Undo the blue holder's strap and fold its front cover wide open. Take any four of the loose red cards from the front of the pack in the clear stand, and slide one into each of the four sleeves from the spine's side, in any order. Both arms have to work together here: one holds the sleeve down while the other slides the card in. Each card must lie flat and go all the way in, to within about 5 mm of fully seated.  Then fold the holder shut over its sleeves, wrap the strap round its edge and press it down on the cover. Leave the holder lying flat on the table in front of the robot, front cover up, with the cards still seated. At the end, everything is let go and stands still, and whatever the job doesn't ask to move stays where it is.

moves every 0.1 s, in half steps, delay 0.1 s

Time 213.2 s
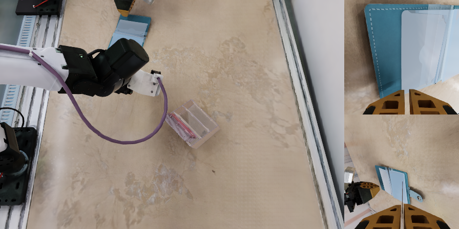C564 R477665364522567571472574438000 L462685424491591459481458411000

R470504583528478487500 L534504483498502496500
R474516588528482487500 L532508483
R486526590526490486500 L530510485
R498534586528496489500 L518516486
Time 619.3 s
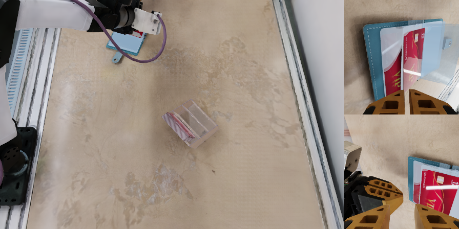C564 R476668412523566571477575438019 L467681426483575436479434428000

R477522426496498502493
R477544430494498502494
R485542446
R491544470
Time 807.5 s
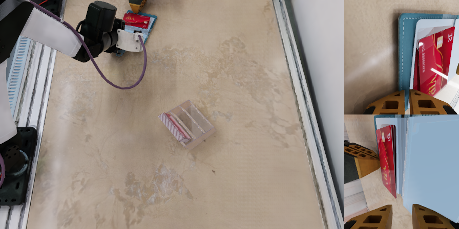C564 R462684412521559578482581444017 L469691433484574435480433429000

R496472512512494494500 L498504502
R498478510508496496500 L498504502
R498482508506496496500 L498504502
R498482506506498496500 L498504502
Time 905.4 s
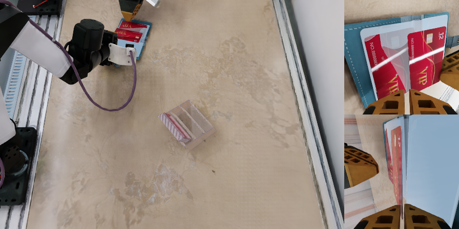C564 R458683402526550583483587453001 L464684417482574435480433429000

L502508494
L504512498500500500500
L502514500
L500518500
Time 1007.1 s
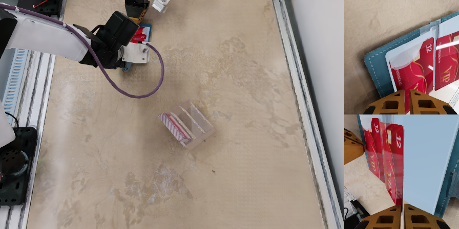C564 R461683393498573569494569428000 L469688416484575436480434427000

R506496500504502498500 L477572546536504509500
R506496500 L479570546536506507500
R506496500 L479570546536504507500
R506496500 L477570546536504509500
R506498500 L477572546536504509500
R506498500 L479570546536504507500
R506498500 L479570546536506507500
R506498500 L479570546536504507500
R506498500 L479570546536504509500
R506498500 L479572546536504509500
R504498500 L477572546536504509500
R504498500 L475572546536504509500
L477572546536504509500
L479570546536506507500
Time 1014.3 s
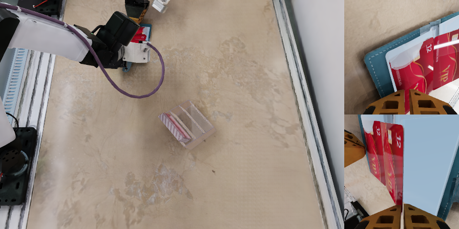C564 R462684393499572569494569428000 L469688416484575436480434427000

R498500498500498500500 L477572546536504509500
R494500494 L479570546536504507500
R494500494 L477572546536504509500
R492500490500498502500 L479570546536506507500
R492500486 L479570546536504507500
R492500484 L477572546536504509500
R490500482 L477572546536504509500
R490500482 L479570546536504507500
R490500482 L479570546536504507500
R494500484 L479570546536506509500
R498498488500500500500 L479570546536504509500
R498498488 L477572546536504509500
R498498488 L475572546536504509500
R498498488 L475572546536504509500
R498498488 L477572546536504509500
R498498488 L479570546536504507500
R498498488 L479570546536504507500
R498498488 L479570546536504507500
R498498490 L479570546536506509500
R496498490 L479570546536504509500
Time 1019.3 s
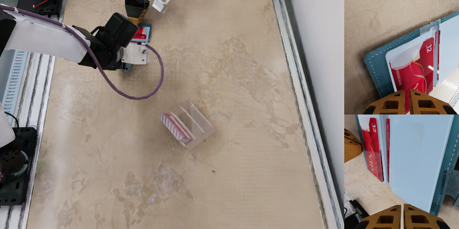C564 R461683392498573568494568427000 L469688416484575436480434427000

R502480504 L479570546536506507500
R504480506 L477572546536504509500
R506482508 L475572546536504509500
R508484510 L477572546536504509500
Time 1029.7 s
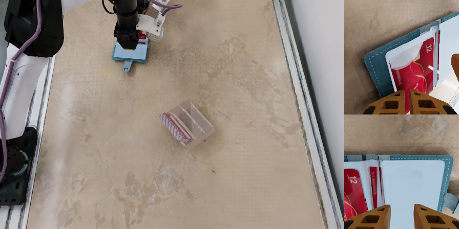C564 R471686395499600496490496401020 L469688416484575436480434427000

L479570546536506507500
L477572546536504509500
R502512508 L477572546536504509500
R502518516502502498500 L477572546536504509500
R504522522 L479570546536506507500
R506514522 L477570546536504509500
R508512520506500496500 L477572546536504509500
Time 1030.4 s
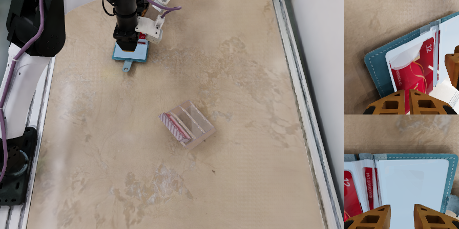C564 R470688395498600493490493401020 L469688416484575436480434427000

R510510518506500496500 L477572546536504509500
R510512516506500496500 L477570546536504509500
R510516516506500498500 L477572546536504509500
R510516516506500498500 L477572546536504509500
R510516516506500496500 L477572546536504509500
R510512514 L479570546536504507500
R510506512 L479570546536504507500
R510508512 L479572546536504509500
R510508512 L479570546536504509500
R510508512 L479570546536506507500
R510508512 L475572546536504509500
R510508512 L475572546536504509500
R510508512 L477572546536504509500
R508506510 L479570546536504509500
R508506510 L479570546536504509500
R508504506 L477572546536504509500
R510504502506498496500 L475572546536504509500
R510504498506498496500 L475572546536504509500
R508502494506498496500 L477570546536504509500
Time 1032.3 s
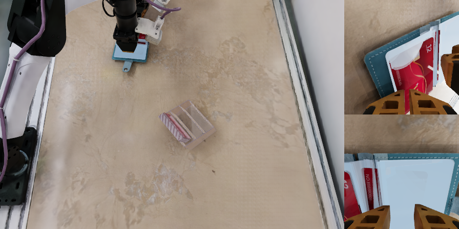C564 R470689395498600494490493401020 L469688416484575436480434427000

R506502488 L479570546536504509500
R504502486 L479572546536504509500
R504502484 L477572546536504509500
R502502480 L475572546536504509500
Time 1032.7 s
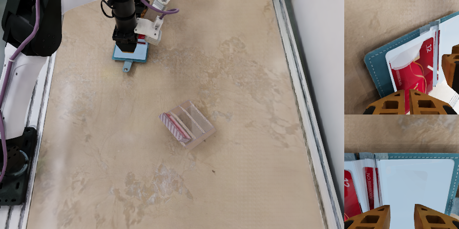C564 R470689395500600497490497401020 L469688416484575436480434427000

R502502480 L477572546536504509500
R502502480 L479570546536504509500
R500504480494498504500 L479570546536504509500
R498504478494498506500 L477572546536504509500
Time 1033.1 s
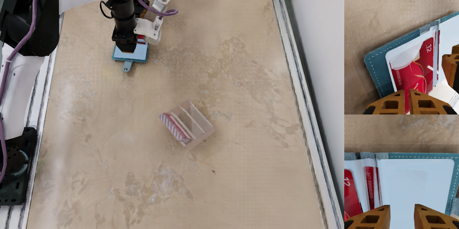C564 R470689395501600498490498401020 L469688416484575436480434427000

R498504478494498506500 L475572546536504509500
R498504478494498506500 L475572546536504509500
R498504478494498506500 L477572546536504509500
R498504478494498506500 L479570546536504509500
R498504478494498506500 L479570546536504507500
R498504478494498506500 L477572546536504509500
R498504478494498506500 L477572546536504509500
R498504478494498506500 L479570546536504509500
R498502476494498504500 L477572546536504509500
R500498474494496504500 L477572546536504509500
R500498474496496504500 L477572546536504509500
R503496472496496504500 L477572546536504509500
R501498470496498504500 L477572546536504509500
R501498466494498504500 L477572546536504509500
R501498464494498504500 L479570546536504507500
R501498460494498504500 L479570546536504509500
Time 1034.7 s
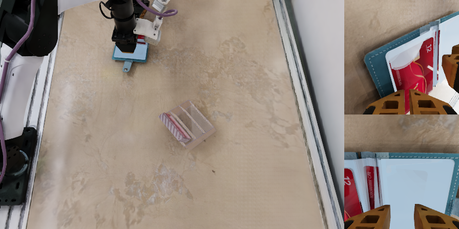C564 R470689395502600499490499400020 L469688416484575436480434427000

R501498462494498504500 L479570546536504509500
R501498462492498506500 L477572546536504509500
R499500460490500508500 L475572546536504509500
R495502460488500510500 L475572546536504509500
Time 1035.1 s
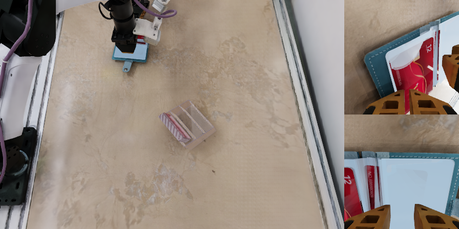C564 R470689395503600501490501400020 L469688416484575436480434427000

R495502460488500510500 L479570546536504507500
R495500460488500508500 L479570546536504509500
R497500460488500508500 L479570546536504509500
R497500460488500510500 L477572546536504509500
R497500460488500508500 L475572546536504509500
R497500460488500508500 L477572546536504509500
R495500460488500508500 L479570546536504509500
R497500460488500508500 L479570546536504509500
R497500460488500508500 L477572546536504509500
R495502460488500510500 L475572546536504509500
R497498456488500508500 L475572546536504509500
R497496452488498508500 L477572546536504509500
R497494450488498508500 L479570546536504509500
R497492450488498508500 L479570546536504507500
R497494450490500508500 L477572546536504509500
R499494450490500508500 L477572546536504509500
R499494450490500508500 L479570546536504509500
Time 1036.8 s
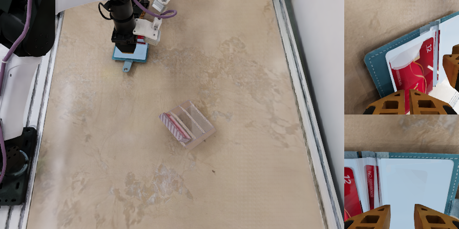C564 R470689395503600501491501400020 L469688416484575436480434427000

R499494450490500508500 L479570546536504509500
R497494450488500506500 L477572546536504509500
R497494452488500508500 L475572546536504509500
R495496452486500508500 L475572546536504509500
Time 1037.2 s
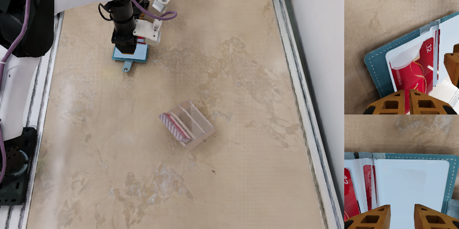C564 R470689394503600502491502400020 L469688416484575436480434427000

R493496452486500510500 L477572546536504509500
R493496452486500510500 L479570546536504507500
R493496452486500510500 L479570546536504509500
R493496452486500510500 L479570546536504509500
R493496452486500510500 L477572546536504509500
R493496452486500510500 L475572546536504509500
R493496454486500508500 L477572546536504509500
R493496454486500508500 L479570546536504509500
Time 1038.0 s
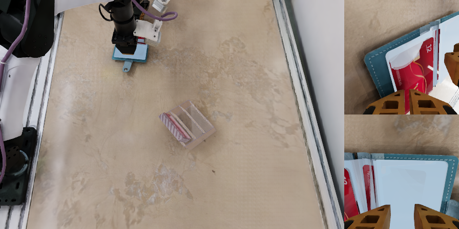C564 R470689394503600502491502400020 L469688416484575436480434427000

R493496454486500508500 L477572546536504509500
R493496454486500508500 L477572546536504509500
R495496450484500506500 L477572546536504509500
R497494446484500504500 L477570546536504509500
R497494442484500504500 L477572546536504509500
R495494440484500504500 L477572546536504509500
R493494444484498504500 L477572546536504509500
R493492450486498504500 L477572546536504509500
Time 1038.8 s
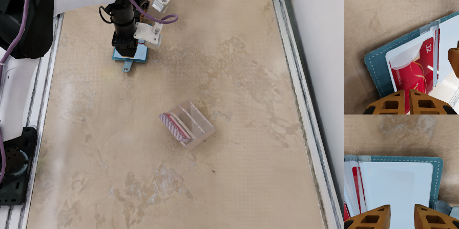C564 R470689391502600500490500400020 L469688416484575436480434427000

R493494456486498504500 L479570546536504509500
R493494460488498504500 L479570546536504507500
R489494464488498506500 L477572546536504509500
R485496464488500508500 L477572546536504509500
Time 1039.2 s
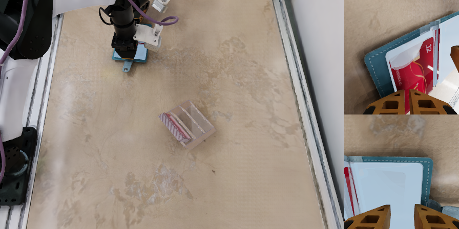C564 R470689389502600499490500400020 L469688416484575436480434427000

R485496466488500508500 L479570546536504507500
R487496466488500508500 L477570546536504509500
R487496466488500508500 L479570546536504507500
R485496466488500508500 L479570546536504509500
R487496466488500508500 L479570546536504509500
R487496466488500506500 L477572546536504509500
R485496466488500508500 L475572546536504509500
R485496466488500508500 L475572546536504509500
R487496466488500508500 L479570546536504509500
R485494472486500508500 L479570546536504509500
R484490478486500510500 L477572546536504509500
R486488486486500510500 L475572546536504509500
R494484500488500508500 L475572546536504509500
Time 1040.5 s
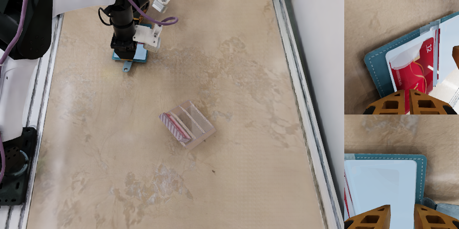C564 R469688388500600497490497401020 L469688416484575436480434427000

R502484510492500502500 L479570546536504509500
R502486514492500500500 L479570546536504509500
R502488514492502500500 L477570546536504509500
R500490518494502500500 L475572546536504509500
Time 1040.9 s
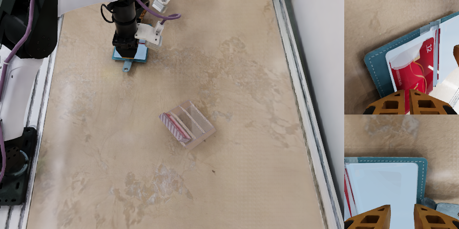C564 R471688389499600493490493401020 L469688416484575436480434427000

R496490514 L475572546536504509500
R492490514 L477570546536504509500
R492490518494500502500 L479570546536504509500
R494490518 L479570546536504509500
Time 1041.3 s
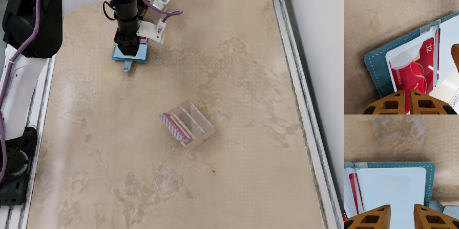C564 R472688391500600492489492401020 L469688416484575436480434427000

R492492512 L477572546536504509500
R488492504 L475572546536504509500
R490490504498500502500 L475572546536504509500
R492488508502498502500 L477572546536504509500
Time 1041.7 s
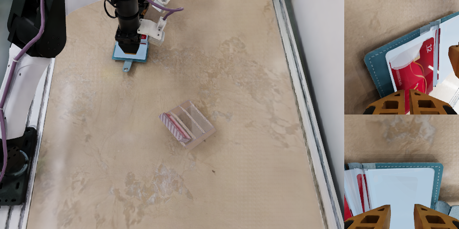C564 R472688392499600491490491401020 L469688416484575436480434427000

R492488510 L479570546536504509500
R492488510 L479570546536504507500
R492488510 L477572546536504509500
R492488510 L477572546536504509500
R492488510 L479570546536504509500
R492488510 L479570546536504509500
R494488510 L477572546536504509500
R494490508 L475572546536504509500
R494496504 L475572546536504509500
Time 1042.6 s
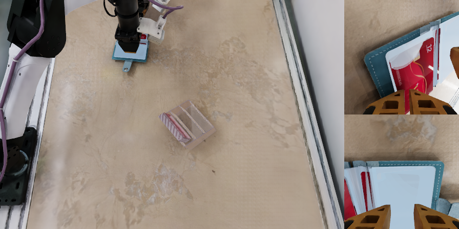C564 R472687393500600492490492401020 L469688416484575436480434427000

R492500500 L477570546536504509500
R494500500 L479570546536504509500
R494500502 L479570546536504509500
R494500502 L477572546536504509500
R494500502 L475572546536504509500
R494498502 L475572546536504509500
R494498502 L477572546536504509500
R494500502 L479570546536504509500
R494500502 L479570546536504509500
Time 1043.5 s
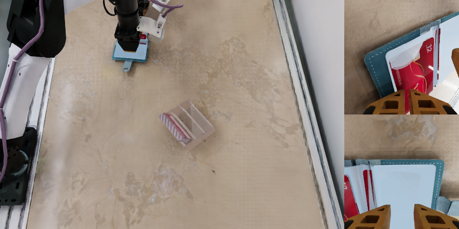C564 R471686393500600491490491401020 L469688416484575436480434427000

R494500502 L477572546536504509500
R494500502 L475572546536504509500
R494500502 L475572546536504509500
R494500502 L477570546536504509500
R496500502 L479570546536504509500
L479570546536504509500
L477572546536504509500
L475572546536504509500
L475572546536504509500
R498508508500502502500 L477572546536504509500
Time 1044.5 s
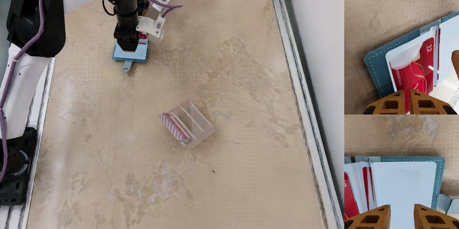C564 R471686393499600491490491401020 L469688416484575436480434427000

R496516512 L479570546536504509500
R494516512 L479570546536504509500
R496516510 L477572546536504509500
R504512514502504498500 L475572546536504509500
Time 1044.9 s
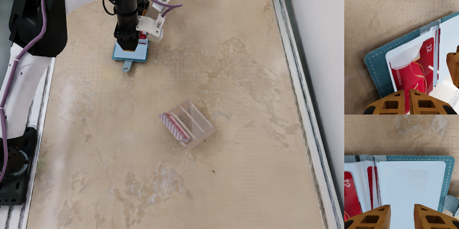C564 R470687395498600491491491401020 L469688416484575436480434427000

R508510514504504496500 L475572546536504509500
R506514510 L479570546536504509500
R506516510 L479570546536504509500
R506516510 L477572546536504509500
R506516508 L475572546536504509500
R506512504502504498500 L475572546536504509500
R504510498500502498500 L479570546536504509500
R504510498 L479570546536504509500
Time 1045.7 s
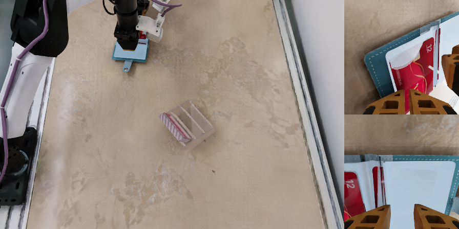C564 R470688396499600492491492401020 L469688416484575436480434427000

R504510498 L477570546536504509500
R504510498 L475572546536504509500
R504510498 L475572546536504509500
R504510498 L477570546536504509500
R504510498 L479570546536504509500
R504508500 L479570546536504509500
R506504500 L477572546536504509500
R504504500 L475572546536504509500
